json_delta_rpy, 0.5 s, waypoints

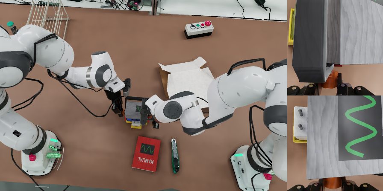R 187 -31 51, 26 18 -95, 96 0 27, 27. L 190 146 49, -48 -27 -83, -87 1 50, 27. Camera -200 1 1110, 43 3 -90, 8 -100 1

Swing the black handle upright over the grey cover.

{"right": {"position": {"x": -1.0, "y": -5.3, "z": -4.6}, "rotation": {"roll": -0.3, "pitch": -15.4, "yaw": -0.4}, "grip": 0.00}, "left": {"position": {"x": -0.1, "y": 5.6, "z": -4.2}, "rotation": {"roll": 0.2, "pitch": -15.6, "yaw": 0.2}, "grip": 0.00}}
